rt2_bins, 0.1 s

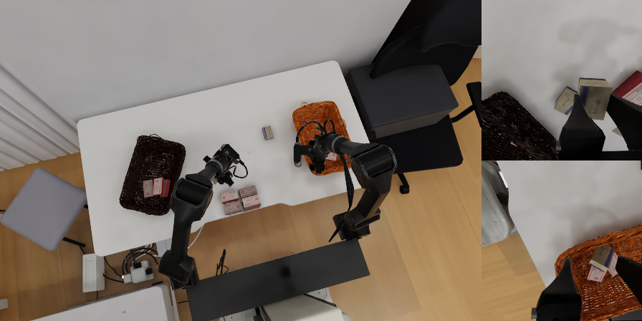R 262 -261 127, 4 1 -100, 96 -29 3, 62. L 313 109 77, 8 15 -99, -85 -50 -14, 37. Camera -56 113 1428, 28 -8 -96, -26 -97 0

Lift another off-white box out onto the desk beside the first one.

0 130 109 126 128 127 123 94 127 127 127 128 128 127 255
